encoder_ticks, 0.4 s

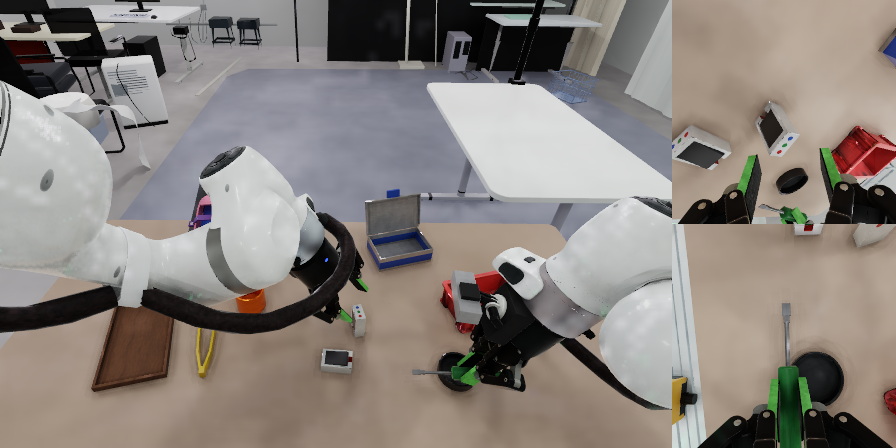R joints 58 -40 -39 -170 -9 149 -51, 298 -203 65, 4 37 -93, 99 -10 0, 19. L joints -84 3 41 -133 -48 154 -54, 421 -25 83, 10 -51 -86, 78 -49 38, 58. Camera -19 15 599, 79 -1 -61, -1 -100 1
2703,1596,1608,112,1950,3741,1462,19,1088,2087,2515,538,1502,3806,1433,58

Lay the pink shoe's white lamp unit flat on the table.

2703,1596,1608,112,1950,3741,1462,0,1135,2101,2501,502,973,3761,1557,58
